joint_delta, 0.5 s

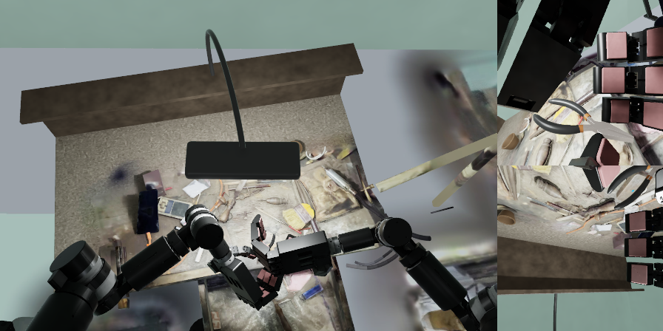R joints 136 -73 -141 -78 -61 -63 36, 419 -55 199, -2 42 -91, 36 85 39, 62, tips -26 91 162, -22 155 181, -26 177 156, -24 196 129. L joints 34 97 150 60 92 93 162, 364 -11 119, 33 -2 -94, 42 90 12, 14, tips -22 -100 155, -34 -123 142, -40 -130 108, -40 -150 84. Camera 42 24 1452, 43 1 -90, 1 -100 -1

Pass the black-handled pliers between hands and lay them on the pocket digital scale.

R505529514461506493530499t500500500r500500500 L500500500500500500500499t500500500i500500500r500500500
